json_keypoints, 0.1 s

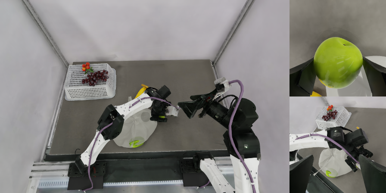R 204 -187 409, 77 63 -14, 52 -74 -43, 87. L 292 -106 45, -13 -39 -91, -95 31 0, 76. Camera -90 -1 969, 49 -2 -87, -3 -100 1
{"right": {"points": [112.4, -262.7, 426.2, 176.3, -148.1, 432.2, 232.2, -226.5, 386.6]}, "left": {"points": [306.9, -59.8, 154.3, 246.0, -91.2, 44.7, 337.4, -121.1, 44.7]}}

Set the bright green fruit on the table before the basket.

{"right": {"points": [112.3, -262.7, 426.3, 176.2, -148.1, 432.4, 232.2, -226.5, 386.8]}, "left": {"points": [304.2, -54.2, 184.9, 266.8, -97.5, 75.8, 320.2, -114.7, 78.8]}}
